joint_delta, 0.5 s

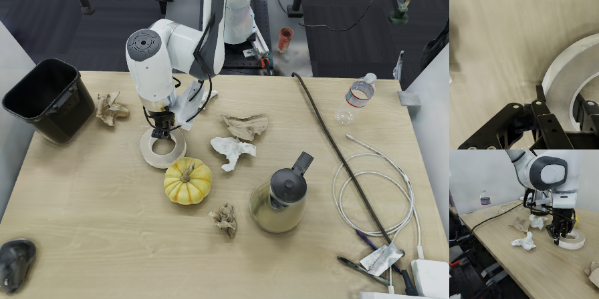R joints -11 17 -11 -131 4 150 79, 492 -204 14, 0 -1 -100, 96 -27 0, 30. Camera 928 -44 766, -45 1 -89, 0 100 1

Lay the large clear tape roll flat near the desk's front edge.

R490499510500511500487471
